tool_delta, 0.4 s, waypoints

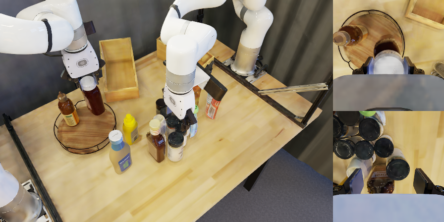R 36 698 528, -1 100 0, 57 1 -82, 77. L -269 656 654, 0 100 1, 87 -1 49, 50. Camera 890, 0 78 63, 100 0 0

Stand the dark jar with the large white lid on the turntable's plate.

R486515518499501500501 L500495520501500500486
